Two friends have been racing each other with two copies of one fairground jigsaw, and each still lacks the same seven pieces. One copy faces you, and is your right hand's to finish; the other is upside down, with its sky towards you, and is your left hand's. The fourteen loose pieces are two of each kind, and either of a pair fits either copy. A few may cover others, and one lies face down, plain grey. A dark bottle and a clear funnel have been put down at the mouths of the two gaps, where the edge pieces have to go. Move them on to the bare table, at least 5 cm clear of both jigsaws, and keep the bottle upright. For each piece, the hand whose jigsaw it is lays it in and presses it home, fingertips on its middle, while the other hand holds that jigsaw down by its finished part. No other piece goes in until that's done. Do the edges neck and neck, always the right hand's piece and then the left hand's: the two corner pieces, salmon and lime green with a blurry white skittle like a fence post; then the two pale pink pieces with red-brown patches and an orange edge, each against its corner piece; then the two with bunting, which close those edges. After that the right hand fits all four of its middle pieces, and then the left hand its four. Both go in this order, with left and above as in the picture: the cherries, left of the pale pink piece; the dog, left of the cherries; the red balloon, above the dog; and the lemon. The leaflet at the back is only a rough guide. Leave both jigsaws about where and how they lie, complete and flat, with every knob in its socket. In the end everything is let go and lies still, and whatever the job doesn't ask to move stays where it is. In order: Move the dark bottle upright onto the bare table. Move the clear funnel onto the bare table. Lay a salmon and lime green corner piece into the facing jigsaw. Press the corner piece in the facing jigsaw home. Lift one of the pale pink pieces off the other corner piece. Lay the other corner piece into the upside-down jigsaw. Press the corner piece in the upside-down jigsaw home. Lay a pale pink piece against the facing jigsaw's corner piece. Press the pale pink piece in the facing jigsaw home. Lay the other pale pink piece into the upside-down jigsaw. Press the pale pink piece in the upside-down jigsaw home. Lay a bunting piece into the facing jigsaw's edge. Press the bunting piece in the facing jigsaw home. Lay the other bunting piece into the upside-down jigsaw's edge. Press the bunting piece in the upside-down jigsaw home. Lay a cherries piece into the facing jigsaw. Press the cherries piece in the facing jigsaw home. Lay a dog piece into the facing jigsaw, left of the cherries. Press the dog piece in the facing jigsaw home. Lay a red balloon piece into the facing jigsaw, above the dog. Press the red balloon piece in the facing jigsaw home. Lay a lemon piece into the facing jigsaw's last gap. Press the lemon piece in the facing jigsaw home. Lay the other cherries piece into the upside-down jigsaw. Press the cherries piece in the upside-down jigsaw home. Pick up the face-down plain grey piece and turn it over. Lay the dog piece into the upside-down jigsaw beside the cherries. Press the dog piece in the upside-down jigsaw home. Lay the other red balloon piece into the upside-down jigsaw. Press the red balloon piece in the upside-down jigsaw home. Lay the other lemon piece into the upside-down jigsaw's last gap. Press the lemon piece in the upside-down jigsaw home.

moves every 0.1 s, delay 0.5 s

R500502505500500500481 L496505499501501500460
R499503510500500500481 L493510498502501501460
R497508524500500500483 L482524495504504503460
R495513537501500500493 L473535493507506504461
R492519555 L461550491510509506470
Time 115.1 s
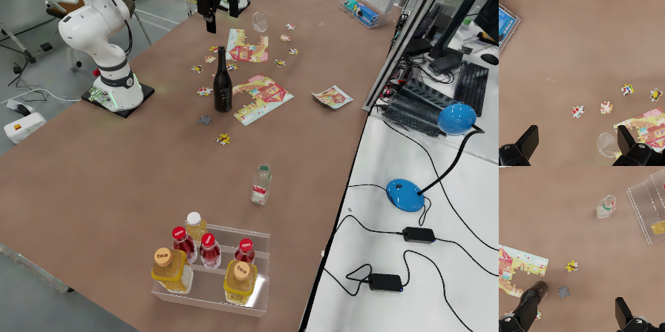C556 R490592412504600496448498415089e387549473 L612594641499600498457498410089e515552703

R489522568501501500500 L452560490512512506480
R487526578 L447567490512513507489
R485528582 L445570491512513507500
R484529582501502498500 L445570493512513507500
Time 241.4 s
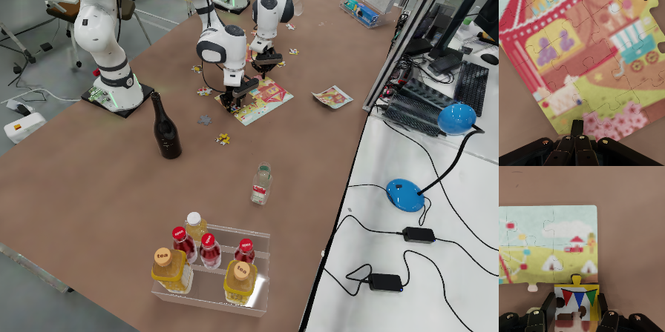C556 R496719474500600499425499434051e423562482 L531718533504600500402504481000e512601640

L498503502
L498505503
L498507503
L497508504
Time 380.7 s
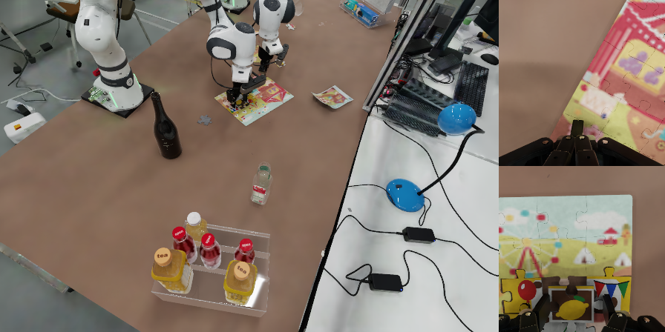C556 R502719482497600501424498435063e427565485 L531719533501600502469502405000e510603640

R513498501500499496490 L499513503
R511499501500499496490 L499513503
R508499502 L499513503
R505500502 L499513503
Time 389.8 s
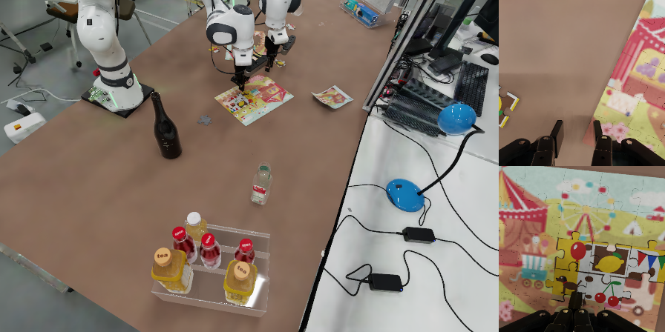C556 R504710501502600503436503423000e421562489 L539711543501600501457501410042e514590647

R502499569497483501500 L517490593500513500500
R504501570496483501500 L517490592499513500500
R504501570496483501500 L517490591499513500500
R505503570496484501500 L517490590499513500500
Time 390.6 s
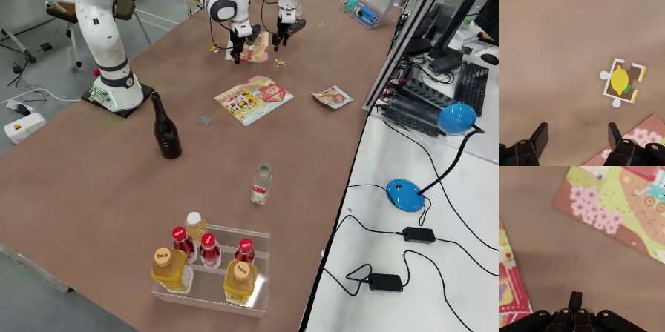C556 R498708548501600504468504405000e420564501 L556710588501600502433502426071e520568669

R510518515496496500500 L515491585498513499500
R511515503496498500500 L515491584498512499500
R510512498496499500500 L515492584498512500500
R509508498497499499500 L514494583499512500500
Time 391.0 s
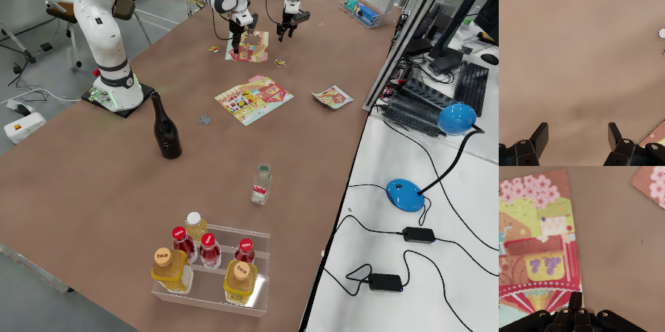C556 R496709570500600504484504401000e423569509 L564710611500600502422502437071e521561680

R509505497497499499500 L514497580499512500500
R509503497497499499500 L510505568498510500500
R509501497497499499500 L505512556498508500500
R509500497497499498500 L498515536498504500500
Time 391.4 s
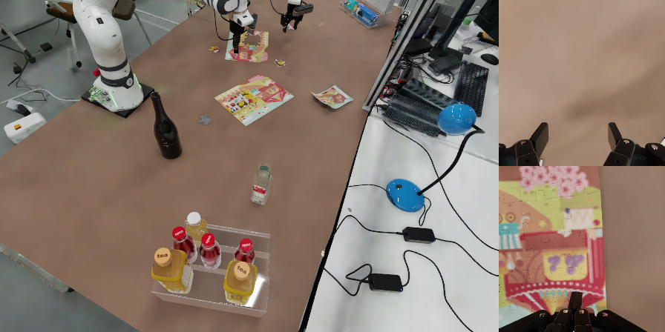C556 R496714576499600504488504401000e426574513 L573710634501600502414502450071e521557690

R509499497497499498500 L493516521
R509499497497499498500 L491515510
R509499497497499498500 L492513507
R508500497 L493510507
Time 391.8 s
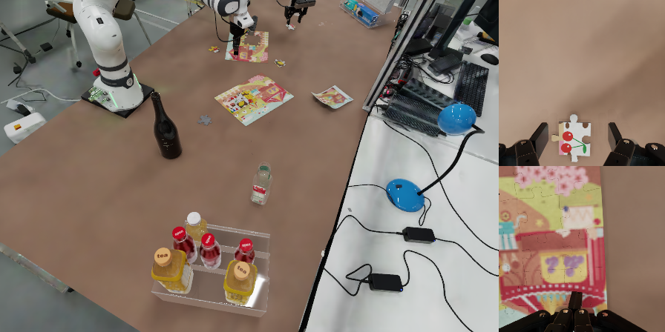C556 R496716576498600503488503401000e427575514 L580711655501600502408501462071e521556696

R505500498 L493508507
R501500498 L494504507
L495502507
L495500507
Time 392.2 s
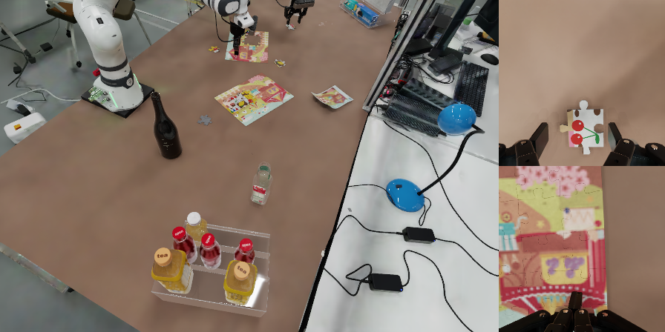C556 R497716576499600503489503401000e427576514 L581715661501600501406501466071e524557697

L495500506
L495500506
L495500507
L495500507
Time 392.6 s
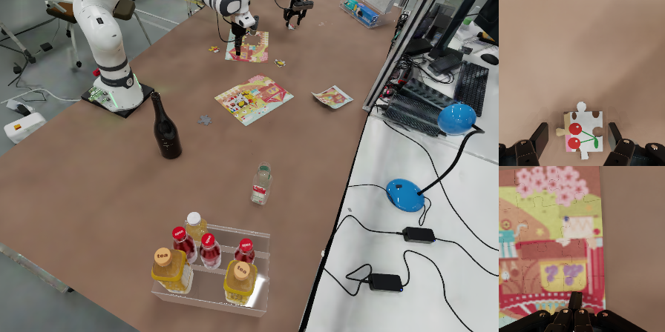C556 R499716575500600501490501401000e427576514 L580718661501600501406501466071e526558696

L495500506
L496499503
L498497501
L499497499
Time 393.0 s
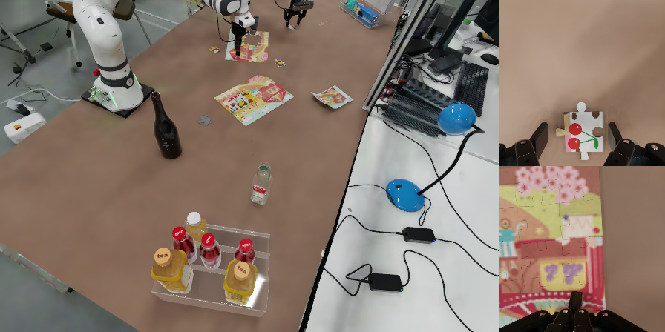C556 R498716576500600501489501401000e427576514 L580718661501600501406501465071e526558696

L499496499
L499497499
L499497500
hold
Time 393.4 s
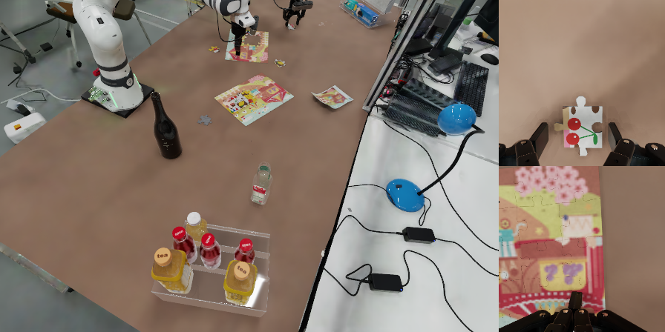C556 R498716575500600501489501401000e427576514 L579719663501600500407501464071e526558696

hold
hold
hold
hold
L500502500
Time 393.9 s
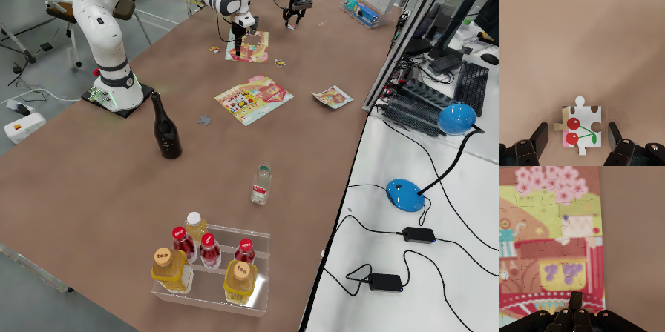C556 R498716575500600501489501401000e427576514 L579718662501600500407501464071e526557696

L500503500
L500504500
L500506500
L501507500
L501508499
L502509499
L502510499
L502510499
L503509498
L504508498
L504508497
L504508497
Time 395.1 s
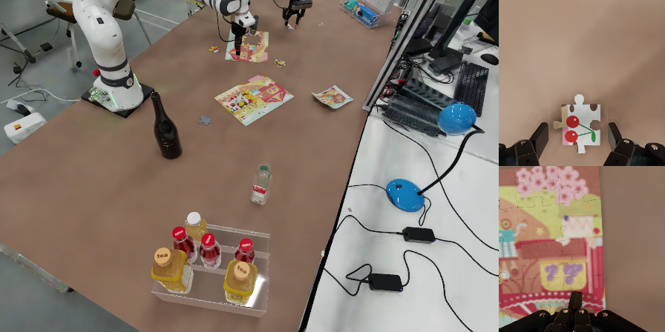C556 R499716576500600501489501401000e427576514 L579718663501600500407501464071e525557696

L504507497
L504505498
L504503498
L503501498
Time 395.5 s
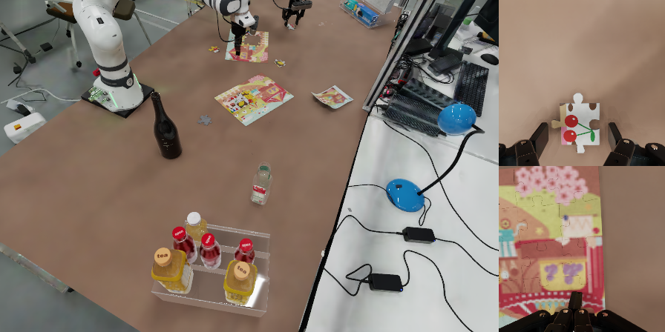C556 R498716575500600501489501401000e427576514 L578719663500600500407501464071e526558696

hold
hold
hold
hold
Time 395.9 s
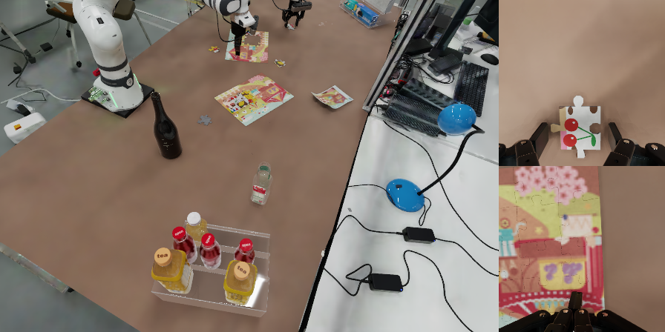C556 R498716575500600500489501401000e427576514 L579720663501600500407501464071e527559695

hold
hold
hold
hold
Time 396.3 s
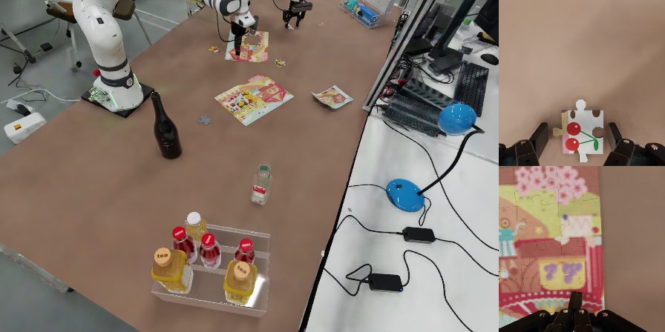C556 R498716575500600500489501401000e427576514 L580721662501600500407501464071e528559694

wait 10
L499499501501500500495
L499499501501500500495
hold
hold
L499499501500500500495
L499499501500500500495
hold
hold
L499500501500500501495
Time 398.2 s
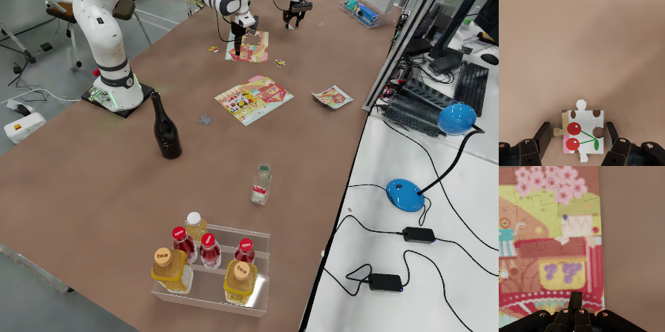C556 R498716575500600500489501401000e427576514 L580721662501600501407501464066e528559694

L499500500500500501495
L499500500500500500489
L500501500500500500492
L500501500500500500492
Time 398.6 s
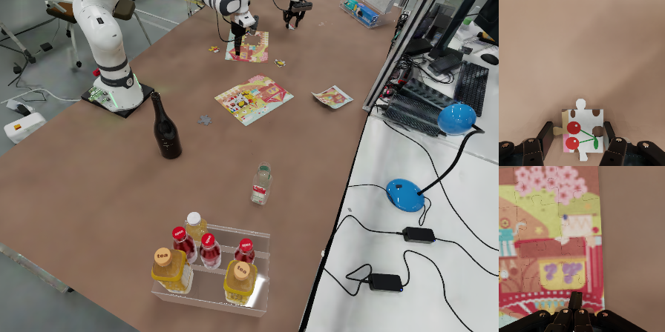C556 R498716575500600500489501401000e427576514 L580720662501600501407501464060e528559695

L500501500500500500492
hold
hold
hold
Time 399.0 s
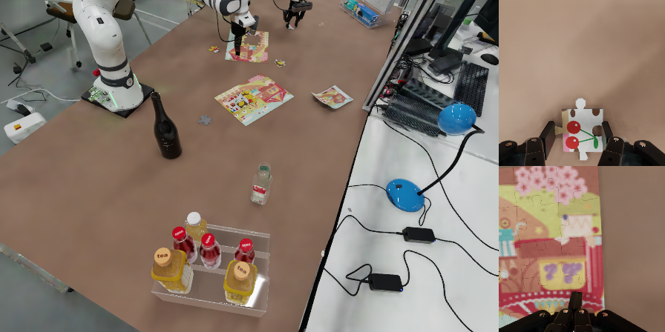C556 R498716575500600500489501401000e427576514 L579720662501600501407501464056e527559695

hold
R501502501 L500499500
R501504500 L500497500
R501506501 L500492500
R501508501 L500487500
R501508501 L494475496500503500490
R501508501 L489465492500505500490
R502508501 L471463479499509500490
R502508502 L456465469499512500490
R503508502 L443475462499513500490
R503508502 L436483459499513500490
R503507502 L435490458499512500490
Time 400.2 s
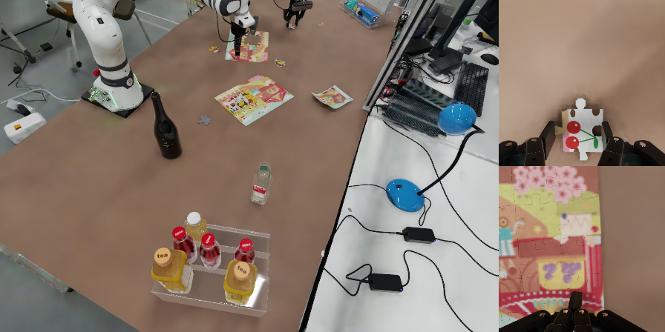C556 R498716575500600500489500401000e427576514 L579718662501600501406501465056e525557696

R503507502 L436493458500512500490
R503507502 L437495457499512500490
R503508502 L439496456499512499490
R502507501 L440498457499512499490
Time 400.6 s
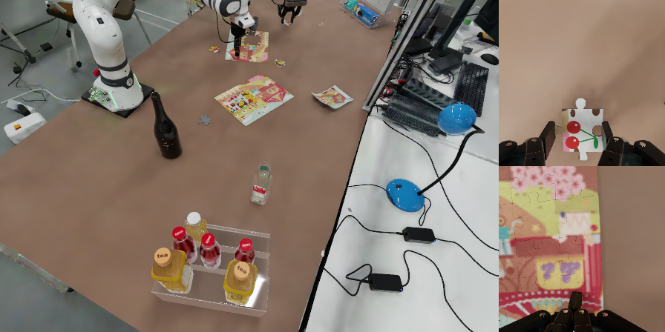C556 R498717575500600500489500401000e427576514 L567710653501600501403501476056e515553699

R502506501 L441501457499512499490
R502505500 L451508462499510499490
R501506500 L461516466499508500490
R501507499 L478520474499505501490
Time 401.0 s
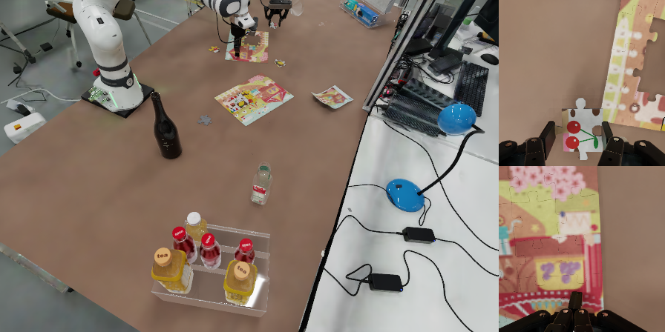C556 R498718575500600500489500401000e428577515 L547709640500600501401501490056e508552697

R500509499 L490522479498503501490
R499510498 L497521482
R499512498 L500518484
R499512498 L500514485
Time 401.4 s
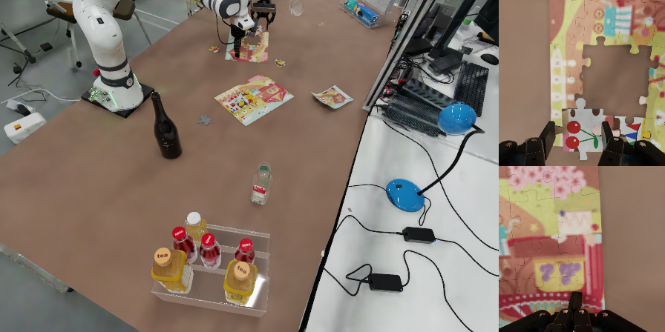C556 R498719575500600501489501401000e428577515 L529709630502600502400502502056e504552694

R499512498 L500512485
R499512498 L500509485
R499512498 L500508486
R499512498 L500507486
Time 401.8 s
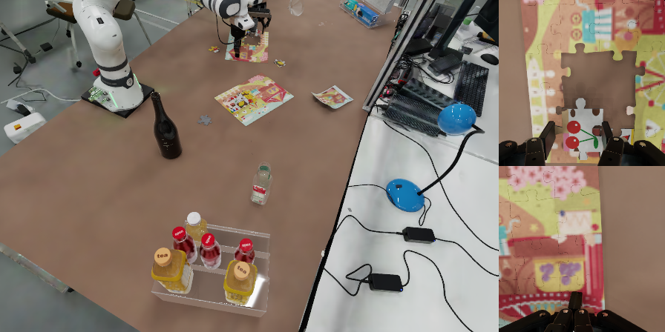C556 R498719575500600501489501401000e428577515 L525715628502600502400502506056e508554689

R499512498 L501506486
R499512498 L501506486
R499512498 L501505486
R499512498 L500504486
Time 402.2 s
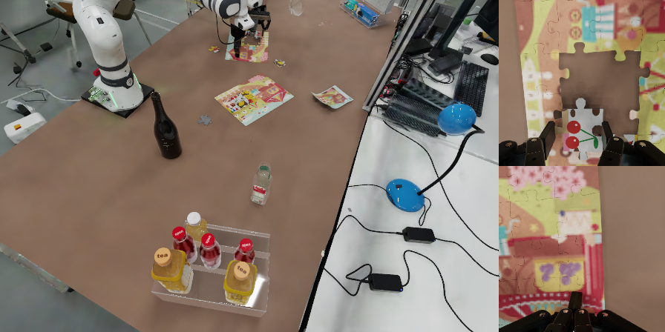C556 R498719575500600501489501401000e428577515 L525717628502600503400502506056e510555686

R499512498 L500504486
R499512498 L500503486
R499512498 L500503489
R499512498 L500503493
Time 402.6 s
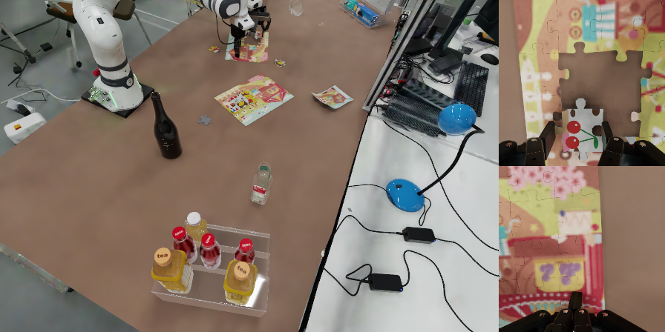C556 R498719575500600501489501401000e428577515 L525718628502600503400502506056e511556685

R499512498 L500502497
R499512498
R499512498
R499512498
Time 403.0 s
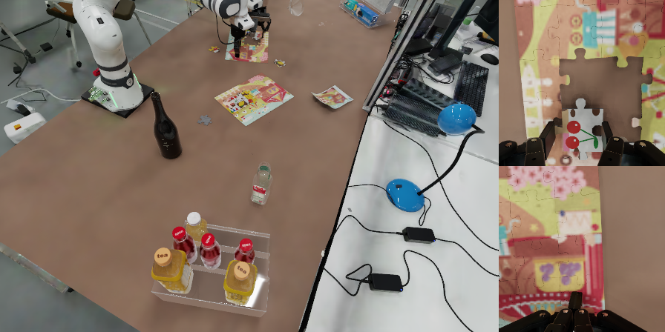C556 R498719575500600501489501401000e428577515 L525718626502600501400502506056e511557684

R499512498
R499512498
R499512498
R499512498
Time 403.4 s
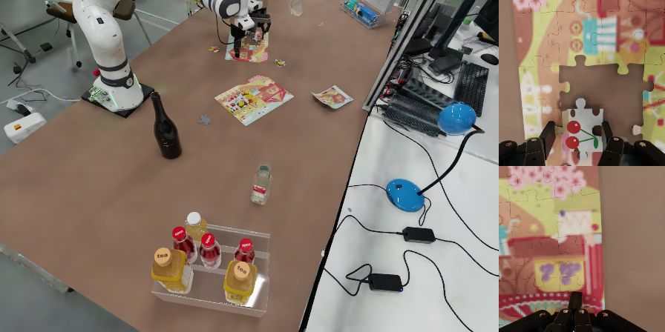C556 R498719575500600501489501401000e428577515 L525719624501600500400501506056e512557683

R499512498
R499512498
R499512498
R499512498
R499512498
R499512498
R499512498
R499512498
R499512498
R499512498
R499512498
R499512498
R499512498
R499512498 L499501501
R499512498
R499512498
R499512498
R499512498
R499512498
R499512498
R499512498
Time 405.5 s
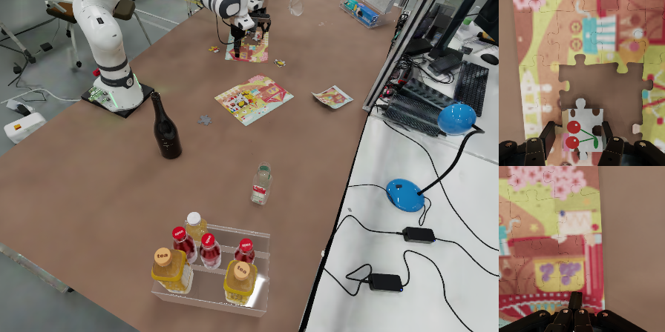C556 R498719575500600501489501401000e428577515 L525719624501600500400501506056e512557683

R499512498
R499512498
R499512498
R499512498
R499512498
R499512498
R499512498
R499512498
R499512498
R499512498
R499512498
R499512498 L500501499
R499512498
R499512498
R499512498
R499512498
R499512498
R499512498
R499512498
R499512498
R499512498
R499512498
R499512498
R499512498
R499512498
R499512498 L501500499500500501514
R499512498
R499512498
R499512498 L500500500500500501494
R499512498 L500500501500500501488
R499512498 L500500501500500500490
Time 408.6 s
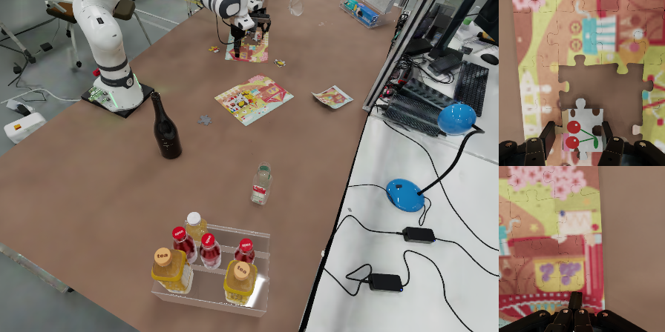C556 R498719575500600501489501401000e428577515 L525719624501600500400501506056e512557683

R499512498
R499512498
R499512498
R499512498
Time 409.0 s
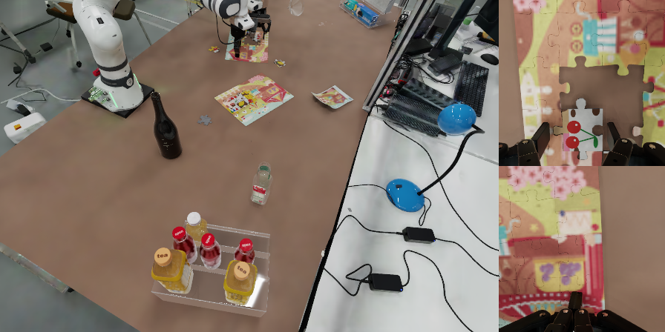C556 R498719575500600501489501401000e428577515 L525719624501600500400501506063e512557682

R499512498 L500496501500500500505
R499512498 L500492501500500500505
R499512498 L498489500
R499512498 L496487500
R499512498 L497488502501500499460
R499512498 L498489504502500499460
R499512498 L500492506502500499460
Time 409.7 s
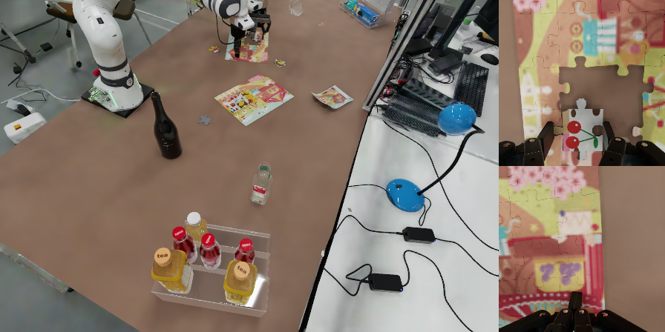C556 R498719575500600501489501401000e428577515 L525719624501600500400501506061e512557682

R499512498 L501493507502500499460
R499512498 L501495507502500499460
R499512498 L501496507502500499468
R499512498 L501497506501500499477
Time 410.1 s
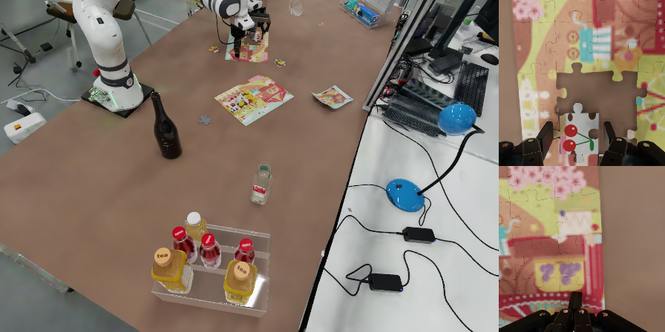C556 R498719575500600501489501401000e428577515 L524718622500600499400500506056e512557683

R499512498 L500499505501500499487
R499512498 L500499505
R499512498 L500500505
R499512498 L501500505
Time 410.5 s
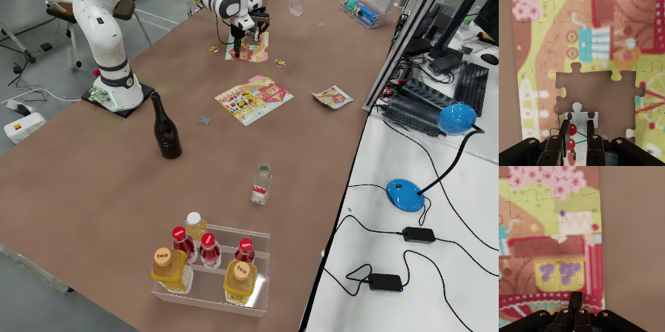C556 R498719575500600501489501401000e428577515 L524718622500600499400500506018e512557684

R499512498 L501500505
R499512498 L501500505
R499512498 L501500505
R499512498 L500500504
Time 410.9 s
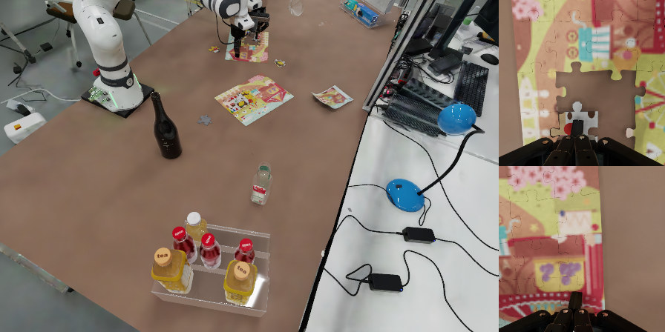C556 R498719575500600501489501401000e428577515 L524718623500600499400500506000e512557684

R499512498 L500499503
R499512498 L499498501
R499512498 L499498500
R499512498 L498498499
R499512498 L499498500
R499512498
R499512498
